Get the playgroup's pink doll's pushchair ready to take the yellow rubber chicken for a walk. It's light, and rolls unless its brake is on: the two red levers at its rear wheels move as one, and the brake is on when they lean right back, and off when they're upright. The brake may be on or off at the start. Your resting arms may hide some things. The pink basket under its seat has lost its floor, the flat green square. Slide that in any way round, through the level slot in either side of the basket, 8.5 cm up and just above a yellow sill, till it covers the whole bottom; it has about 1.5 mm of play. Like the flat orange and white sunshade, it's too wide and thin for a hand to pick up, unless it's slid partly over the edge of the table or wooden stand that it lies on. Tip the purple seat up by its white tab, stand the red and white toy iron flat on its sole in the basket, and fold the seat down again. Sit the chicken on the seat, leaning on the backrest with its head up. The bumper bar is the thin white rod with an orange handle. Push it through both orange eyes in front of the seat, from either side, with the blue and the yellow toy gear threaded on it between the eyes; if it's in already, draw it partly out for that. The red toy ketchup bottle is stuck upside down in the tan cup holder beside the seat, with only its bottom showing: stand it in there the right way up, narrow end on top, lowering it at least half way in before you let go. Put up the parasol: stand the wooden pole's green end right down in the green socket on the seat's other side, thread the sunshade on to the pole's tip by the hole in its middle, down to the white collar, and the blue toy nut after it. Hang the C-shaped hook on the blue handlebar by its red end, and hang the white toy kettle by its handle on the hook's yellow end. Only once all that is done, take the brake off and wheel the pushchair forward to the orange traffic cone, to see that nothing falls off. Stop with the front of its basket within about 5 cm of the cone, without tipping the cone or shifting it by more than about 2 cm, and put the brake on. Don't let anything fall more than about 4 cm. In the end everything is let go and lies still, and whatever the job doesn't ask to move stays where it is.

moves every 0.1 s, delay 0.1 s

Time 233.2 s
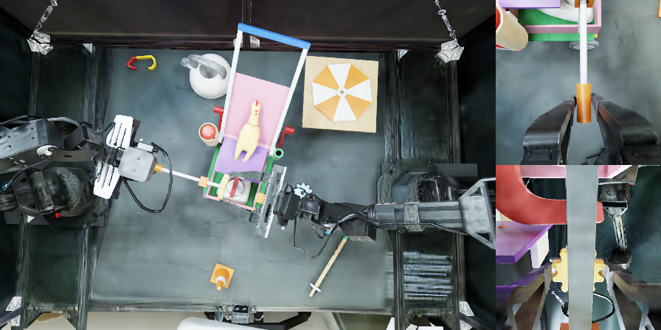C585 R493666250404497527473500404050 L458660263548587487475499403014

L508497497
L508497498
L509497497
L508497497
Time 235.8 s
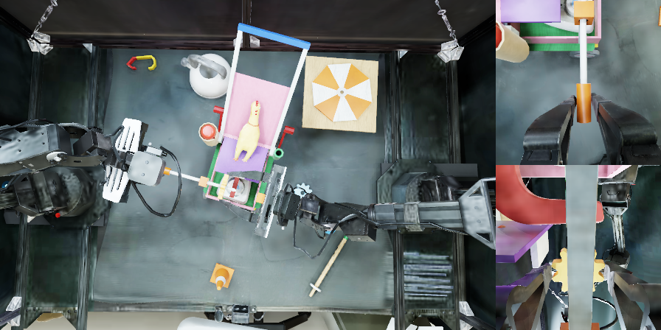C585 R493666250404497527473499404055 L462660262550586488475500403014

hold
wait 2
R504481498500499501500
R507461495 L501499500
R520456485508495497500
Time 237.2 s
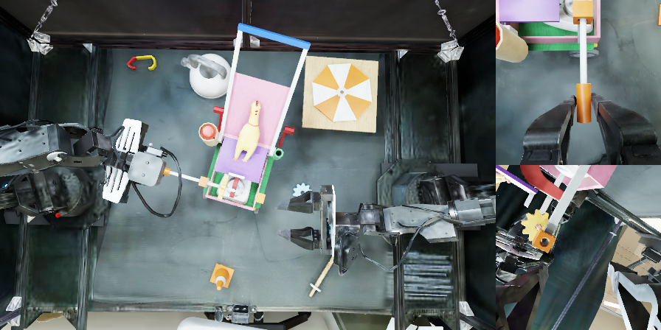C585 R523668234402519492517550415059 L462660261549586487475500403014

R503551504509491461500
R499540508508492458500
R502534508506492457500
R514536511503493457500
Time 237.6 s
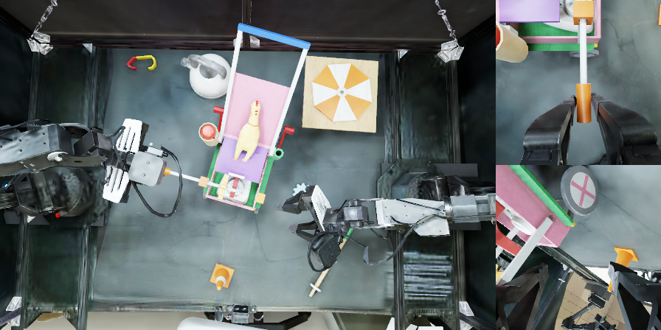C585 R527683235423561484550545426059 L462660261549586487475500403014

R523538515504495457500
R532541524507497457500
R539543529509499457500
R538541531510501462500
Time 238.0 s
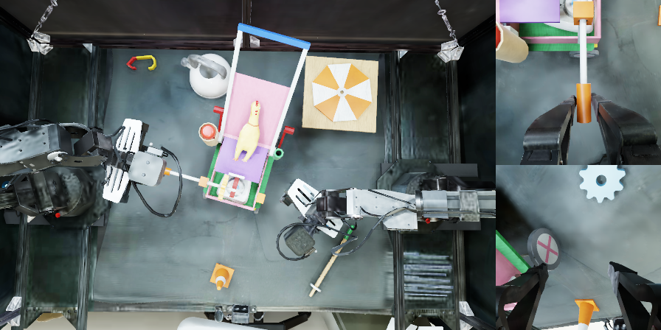C585 R537695241464592486572517432059 L462660262549586487475500403014

R536540530509502466500
R525535519506502478500
R515530509503501489500
R507519503501501496500
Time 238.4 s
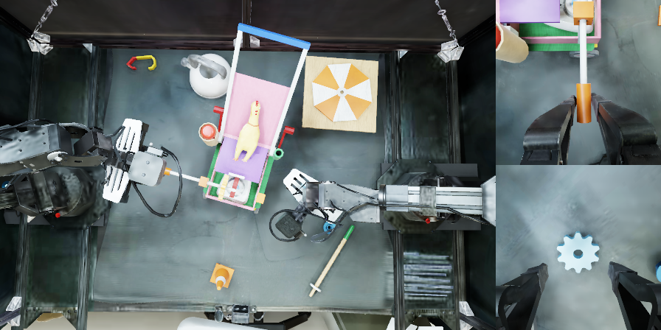C585 R547706249497600495574499433059 L462660262549586487475500403014

R506511501
R504505500
R503503499499501499500
R503503499
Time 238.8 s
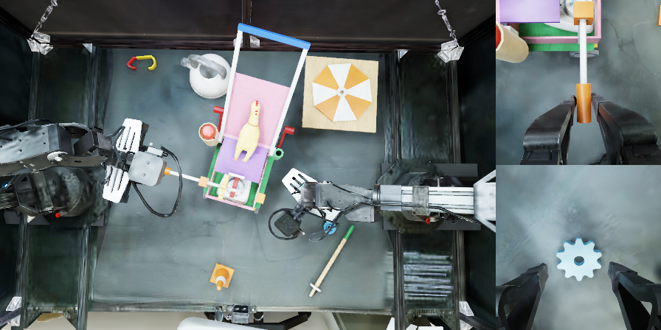C585 R547708250498600496574499433059 L462660262549586487475500403014

R503503499
R504503500
R504503499
R504503500
R504503499
R504503500
R504503500
R504503500
R504503500
R504503500
R504503500
R504503500
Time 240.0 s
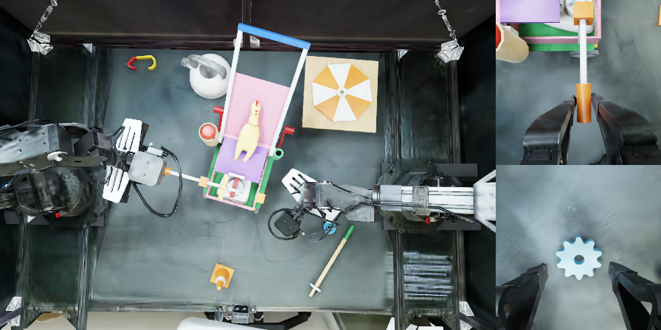C585 R547708249498600495573499432059 L462660262549586487475500403014

R504503500
R503502500
R503502500
R502502500
R502502500
hold
R502502500
R502501500
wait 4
R502509500500499499500 L501501500500501501490
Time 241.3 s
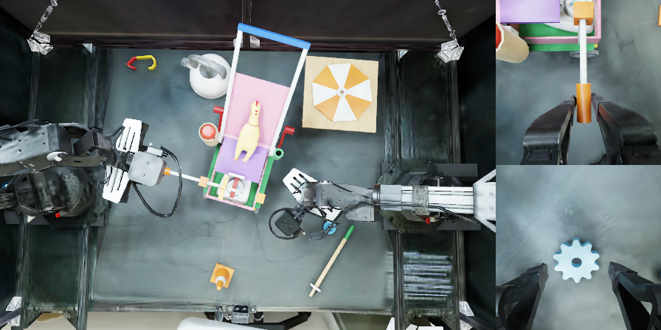C585 R548709249499600495573498432059 L462660262549586487475500403014

R503518499 L501501499
R501519499 L501502499
R500516499
R500510499
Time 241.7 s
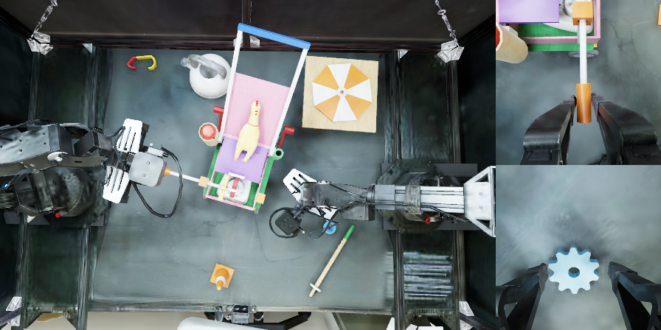C585 R549714249500600495573497432059 L462660261549586487475500403014

R499505499
R500503499501499499476
R501503499501499499476
R501503498500499499486
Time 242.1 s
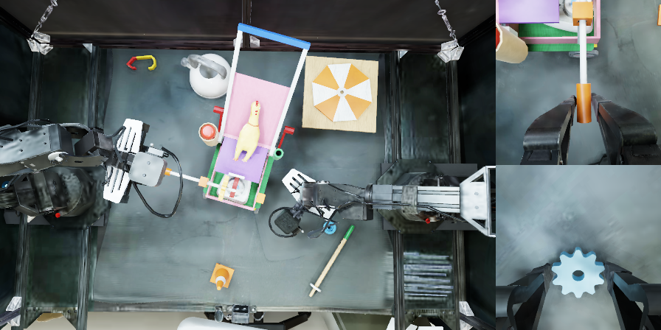C585 R548715250499600496573498432050 L462660261549586487475500403014

R501502498500500499486
R501503498500499499486
R500501499
R499501499500500499490
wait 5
R493482493498500505490
R486463487496500510490 L500500500
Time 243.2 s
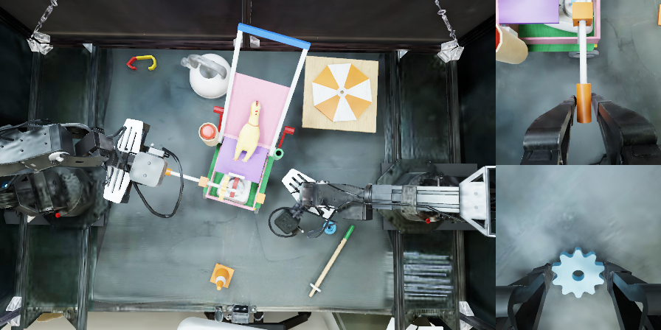C585 R548714250499600495573497432050 L463660261549586487474500403014

R475449476492500519490
R469447467489500525490
R462443459486500532490
R461441457485502534490
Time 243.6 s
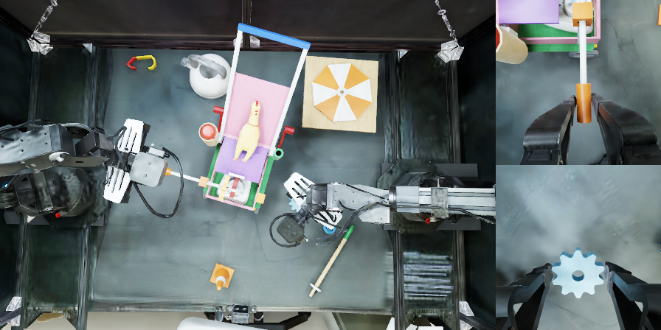C585 R541701242479597486571505430050 L463660261549586487474500403014

R462436459484505536490
R464432461483507537490
R464433469482512537490
R464435476481517536490
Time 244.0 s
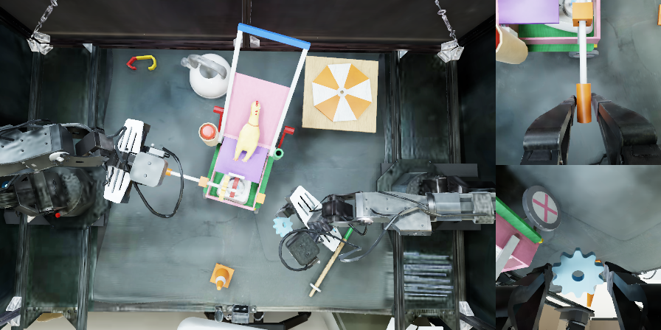C585 R528682230440575473560520422050 L463660261549586487474500403014

R462445485485518537490
R461452489490518538490
R469448502494518539490
R478442511496518540490
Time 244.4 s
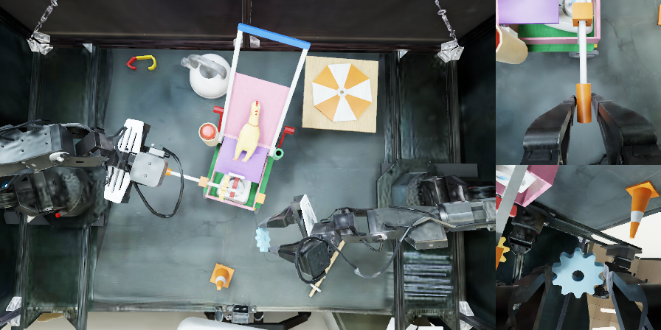C585 R514666225409538482530527408050 L463660261549586487474500403014

R485454533491523533490
R488473549483528525490
R490500553478527516490
R492518552478524511490
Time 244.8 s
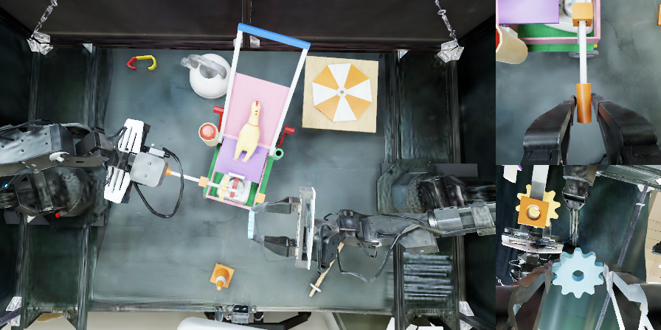C585 R507654236400503508493519402050 L463660261549586487474500403014

R495529535485516507490
R497530520492509504490
R499526507497503502490
R500523502
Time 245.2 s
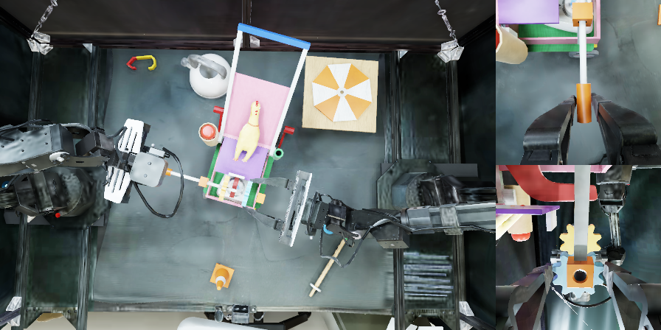C585 R505664247404499527473500404050 L463660261549586487474500403014

R499512499
R499504498
R499497498
R499493497500499503490
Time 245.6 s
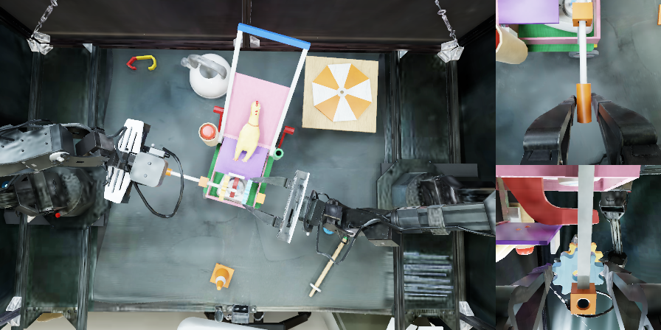C585 R505669247404499528472500404050 L463660261549586487474500403014

R499493496500499503490
R499494497
R499496497
R499495497
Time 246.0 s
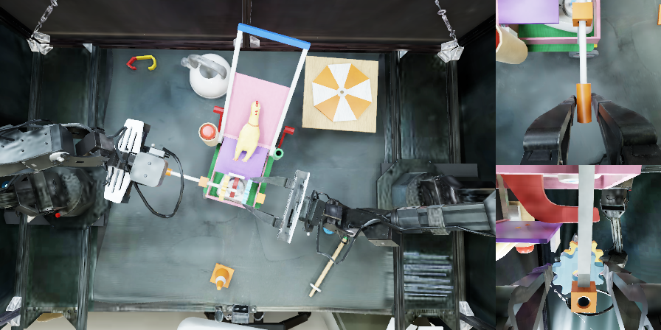C585 R505668248404498528472500404050 L463660261548586487474500403014

R499497497
R499496497
R498496497
R499496496
R499496496
R499496497
R499496497
R499496496
R499497497
R498497496
R499496496
R499496496
R499496496
R499496497
R499496497
R499496497
R499496497
R499497496
R499496497
R499496498
R499497497
R498496497
R498496495
R498496495
R498497495
R498497495 L503500500
R498497496 L505499499
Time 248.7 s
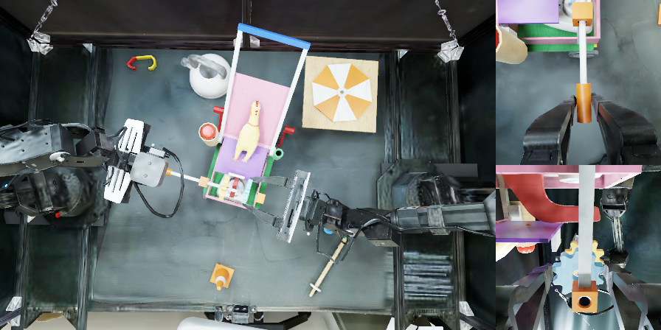C585 R505668248404498528472499404050 L463660261548587487474500403014

R499497497 L507498499
R500497497 L506498499
R500498497 L506499499
R500498498 L507499500
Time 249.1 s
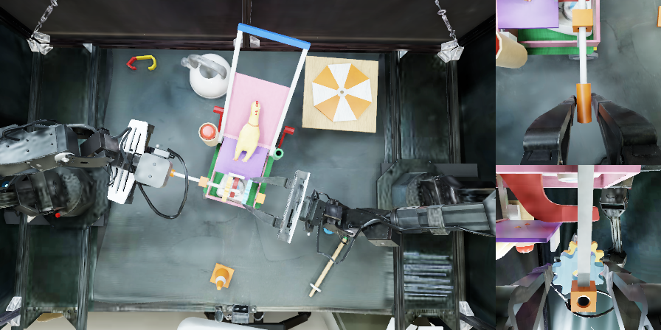C585 R505668248404498528472500404050 L465660261548587487474500403014

R500498498 L508499499
R499498498 L506499499
R500498497 L505499499
R500498497 L506499499
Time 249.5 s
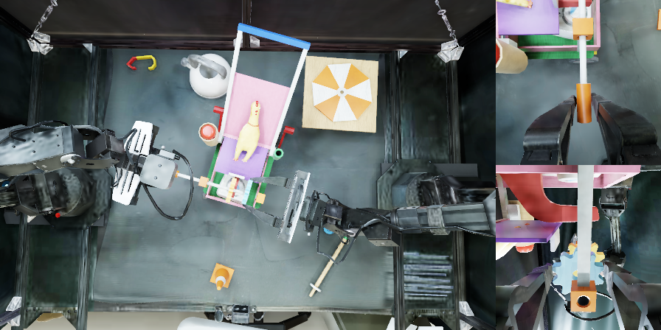C585 R505668247404498528472500404050 L467660260548587487474500403014

R500498497 L508499499
R499497498 L506499499
R500500500500500500490 L500500500500500500490
R500500500
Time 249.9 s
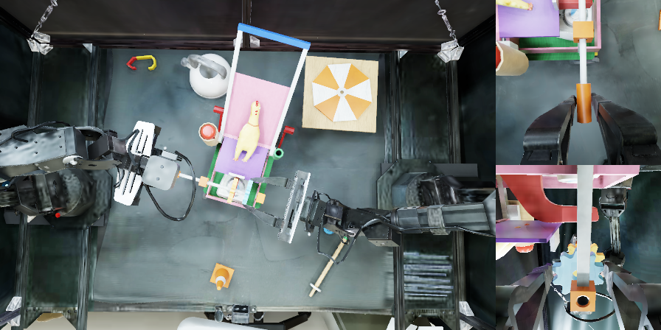C585 R505668247404498528472500404050 L467660260548587487474500404014

hold
hold
hold
hold
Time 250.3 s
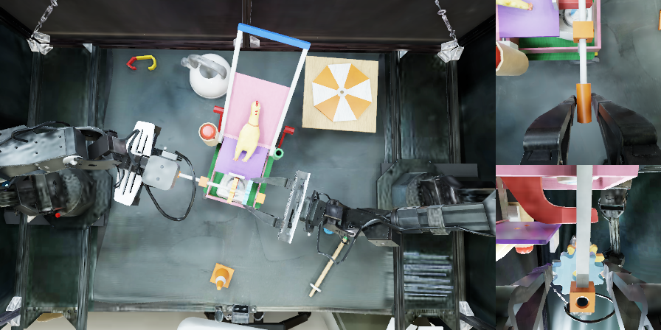C585 R505668247404498528472500404050 L467660260547587487474500404014

L500499499
L502498499
R498499498 L502498500
R497499495 L502498499
R497499494 L502498499
R497500494 L502498499
R497500494 L501499500
R496498494 L500500500
R497498496 L502500500
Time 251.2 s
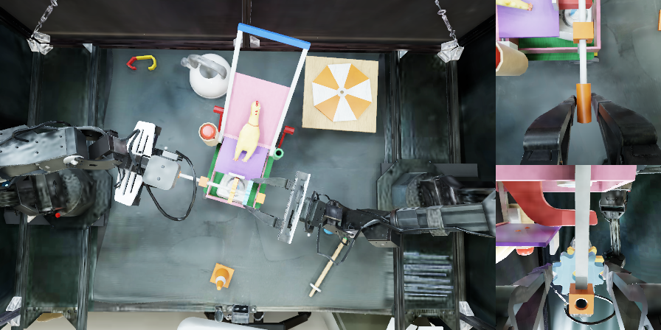C585 R505669247404499528472499404050 L467660260547587487474500404014

R497495496 L504500499
R497495497500500502490 L506499498
R498493498 L508499498
R500500500500500500490 L500500500
R500500500 L500500500500500500490
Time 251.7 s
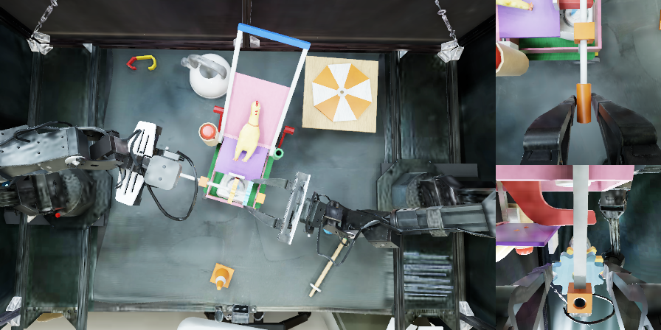C585 R505669247404498528472499404050 L468660260547587488474500404014

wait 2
L497502501
L493505501500498500490
R499494499500499502490 L492506501
R499488500500499503490 L494505501
R498488500501500503490 L495504501
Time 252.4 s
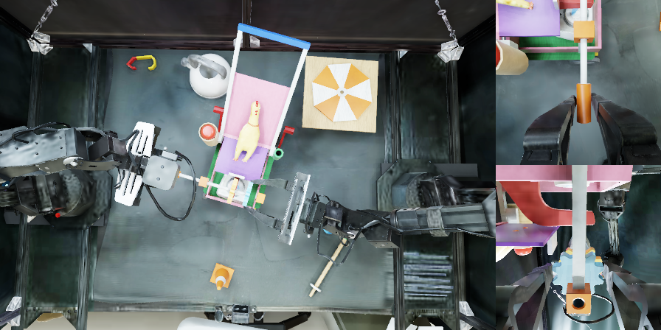C585 R505669246404498527473500404050 L467661260548587488475500403014

R498491501 L497502501
R499496499 L497502501
R499497499500500501490 L497503501
R499497499 L497503502
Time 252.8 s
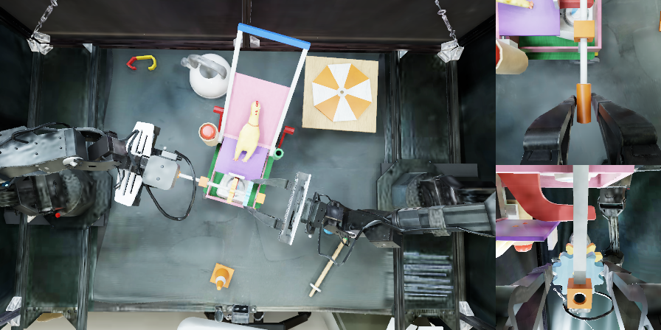C585 R505668247404497528472500404050 L467661260548587488475500403014

R499498499 L497503501
R499497498 L497503501
R499498498 L497503501
R499497499 L497503501
R499498499 L497502501
R500497499 L497502501
R499497499 L497502501
R499497499 L496503501
R499498499 L497503501
R499496499 L497503501
R499497499 L497503501
R499497498 L497502501
R499497499 L497503501
R499497499 L497502501
R499496499 L497503502
R499497498 L497502501
R499497498 L497502501
R499497499 L497503502
R499496498 L497503501
R499496499 L497503501
R499498498 L497503501
R499497499 L497503501
R499498499 L497503501
R499497499 L497502501
R499496498 L499502500
R499495498500499502490 L501502500501501500490
R498495497 L503501499
R498493497 L505500499
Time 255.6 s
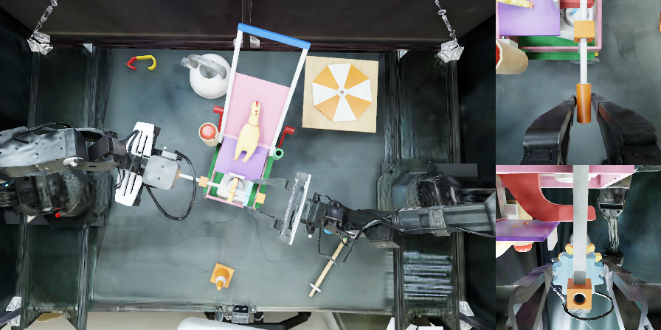C585 R505668246404498527473500404050 L467661260548587488475500403014

R499493498 L504500499
R499494498 L505500498
R500500500500500500490 L500500500
R500500500 L500500500
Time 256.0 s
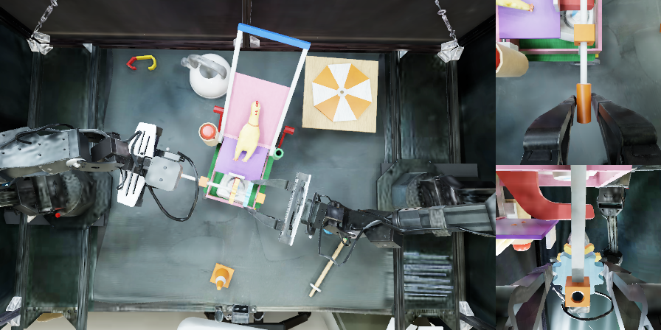C585 R505667246404497527473500404050 L468661260548587488475500403014

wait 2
L501499500
L502499499
R500502498
R500506499 L501498500
R500506498500500499490 L501498500
R501508498 L500500500
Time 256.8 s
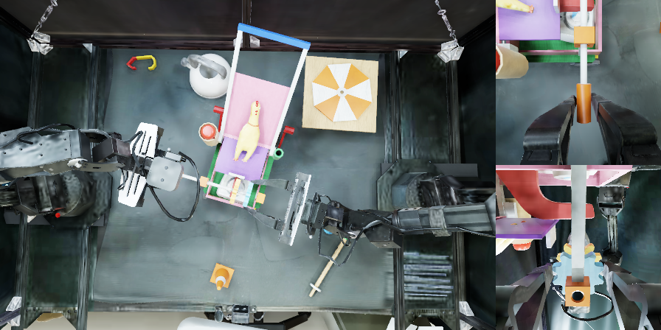C585 R505667246404497527473500404050 L469661260548587488475500403014

R500508497 L500500500
R500508497
R500508497
R501507498 L501500500
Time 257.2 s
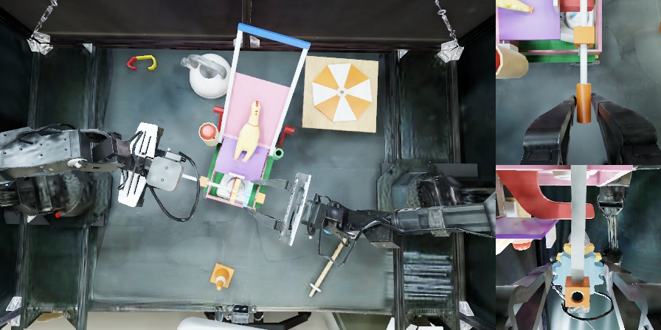C585 R505667246404496527473500404050 L469661260548587488475500403014

R501507498 L504500499
R501506499 L506500498
R501506499 L506499497
R500503499499500499490 L507500498
R500500501 L507500498
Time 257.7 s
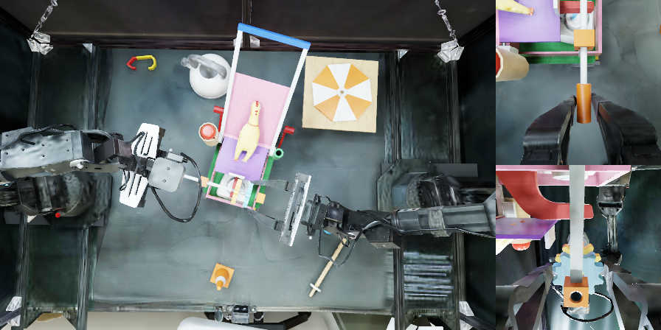C585 R505667246404496527473500404050 L469661260547587488475501403014

R500499502500500500490 L507500497
R499496502 L507500497
R499496503500500501490 L506500498
R499496502 L504500499
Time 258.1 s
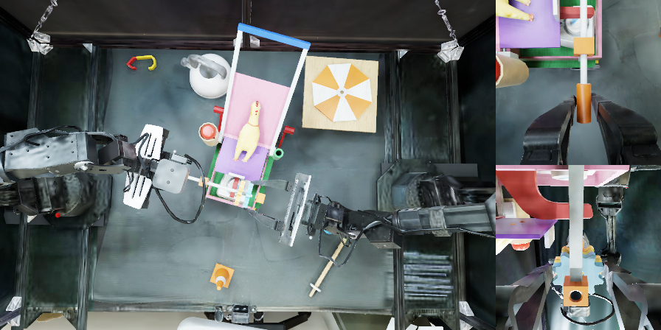C585 R505667246404497527473500404050 L471661259548587488475501403014

R499496503 L502501499
R499498501 L500501500
R500501501 L499502500500499500490
L499502500
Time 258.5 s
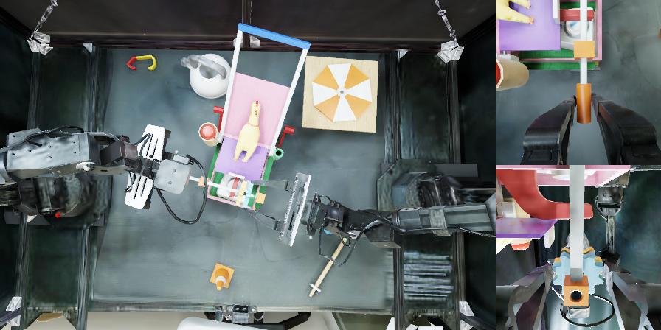C585 R505667246404497526474500404050 L472661259548587488475501403014

L499502501
L498503500
L498503500
L498502500
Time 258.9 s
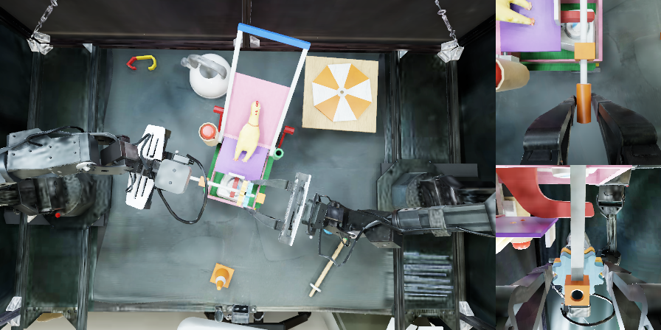C585 R505667246404496527473500404050 L472661259549587488475501403014

L498503500
L498503500
L498503500
L498503500
L498502500
L498503500
L498503500
L498502500
L498502500
L498503500
L498503500
L498503500
L497503501
L498502500
L498502500
L498503500
L498503500
L498503501
L498502500
L498503500
L497503501500499501514
L498502500500500501511
L498502500500500501508
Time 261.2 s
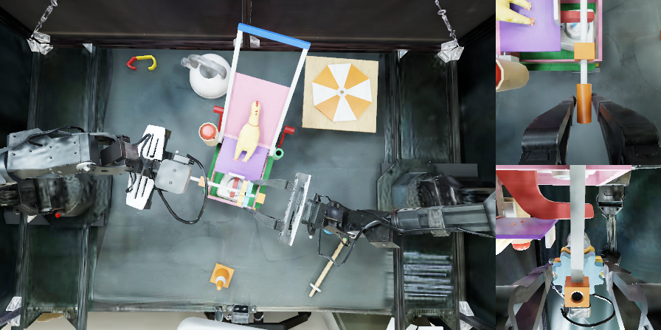C585 R505667246404496527473500404050 L472661259548587488475501403020

L498503501
L498503500
L498502500
L487502504
L477502507
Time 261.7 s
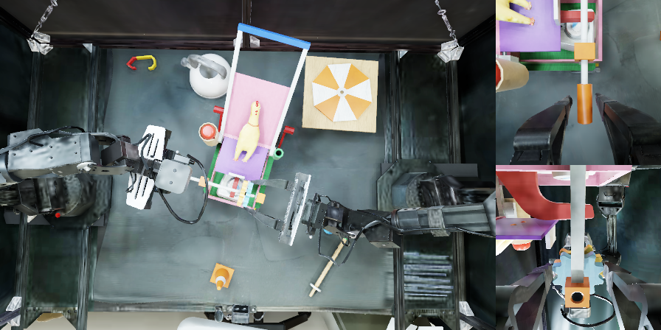C585 R505667246404496527473500404050 L472661259548587488475501403024

L473501508
L475502509
L484503506500498501483
L491503504500498501483
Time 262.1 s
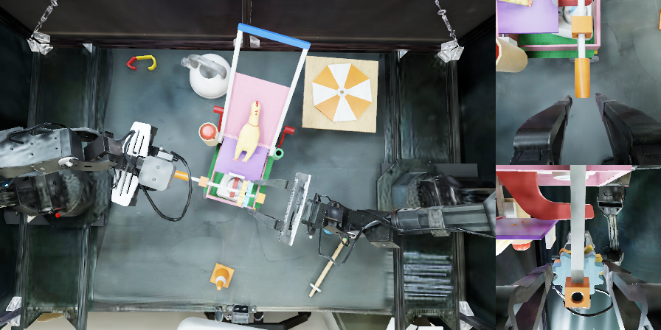C585 R505667246404496527473500404050 L465660260548587488475501403020

L494504502500499501492
L496503502
L496503502
L496503503
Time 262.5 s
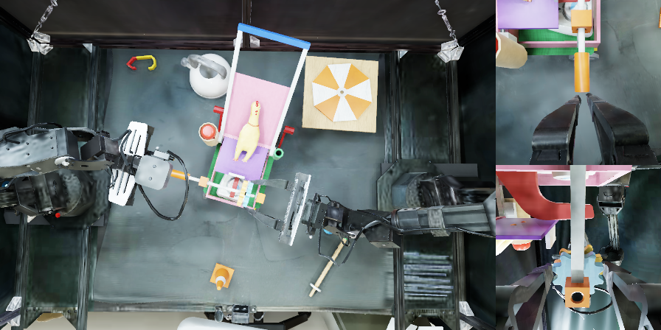C585 R505667246404496527473500404050 L464661260549587488475501403005

L496503502
L496503502
L496503503
L496503502
L496503502
L497502503
L497502503
L497502502
L497502503
L497502503
L497502503
L497502503
L497502503
L497502502
L498503501
L498502500
L498502501
L498502501
L498502501
L498502501
L498502501
L498500501
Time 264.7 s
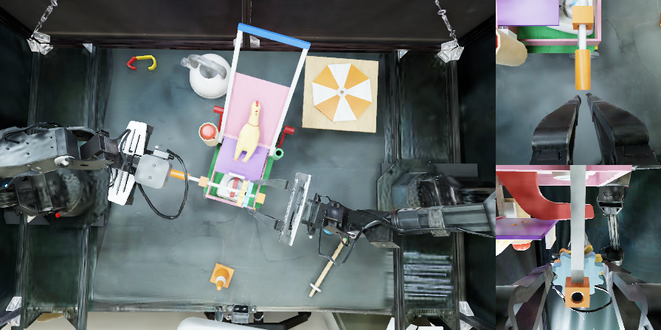C585 R505667246404496527473500404050 L464661261548587488476500403005

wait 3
L505498499
L510496497500501499500
L513496497
L515494495
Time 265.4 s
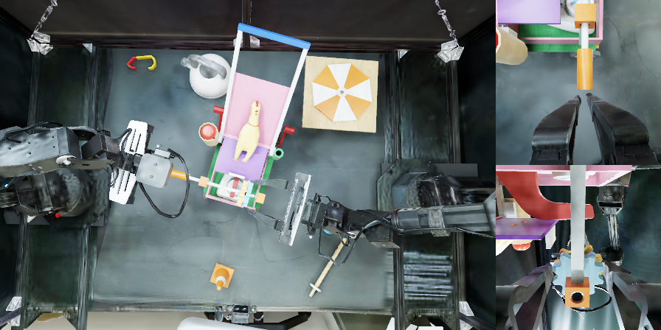C585 R505667246404496527473500404050 L464662261547587489476500403005

L515494494
L515494494
L512494496
L508495497
